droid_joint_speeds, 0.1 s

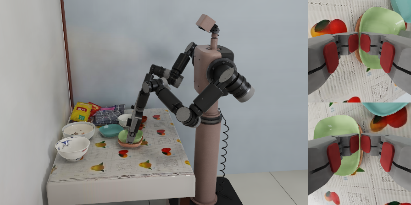R joints -54 113 -156 77 10 -88 -94, 497 -2 45, 36 29 -88, -18 -91 -37, 10. L joints -133 -87 141 -90 -37 87 -51, 508 133 49, 23 -37 -90, -19 -92 34, 9. Camera 530 1712 862, -10 -93 -34, -99 11 0

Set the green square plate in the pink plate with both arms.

[0.00, 0.01, 0.00, 0.04, 0.00, -0.06, 0.01, 0.80, -0.02, 0.03, -0.04, 0.01, -0.07, 0.01, 0.13, 0.80]
